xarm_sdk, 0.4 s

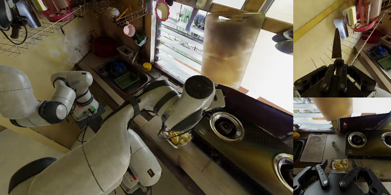R 349 -384 543, 48 0 -88, 0 -100 0, 89. L -68 509 795, 3 72 -70, 88 -35 -32, 24. Camera -60 -446 1089, 42 43 -80, 72 -70 0
right.set_servo_cartesian([349.2, -384.4, 543.2, 179.9, -28.7, 0.1])
right.set_gripper_position(848)
left.set_servo_cartesian([-67.8, 509.1, 794.9, -155.4, -39.9, 52.3])
left.set_gripper_position(224)

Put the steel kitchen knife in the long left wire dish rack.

right.set_gripper_position(849)
left.set_servo_cartesian([-85.8, 560.3, 782.0, -150.1, -37.2, 53.6])
left.set_gripper_position(0)
